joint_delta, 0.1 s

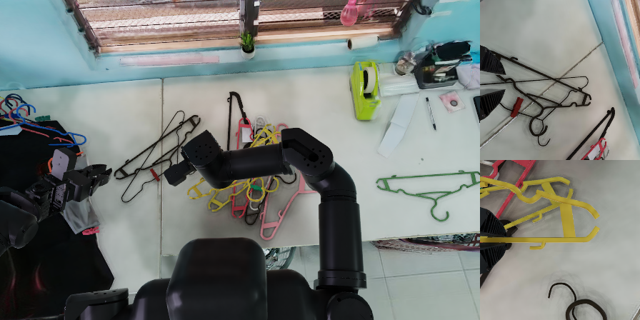R joints 84 -172 -73 -95 -10 58 73, 448 22 84, 7 -14 -99, 88 48 0, 6. L joints -16 112 -34 -123 88 15 -11, 439 352 173, 58 -41 -70, -57 -82 0, 17. Camera 25 -39 1162, 39 -2 -92, -7 -100 -1

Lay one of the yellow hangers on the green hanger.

R497546500457498510490494 L500500500500500500500501
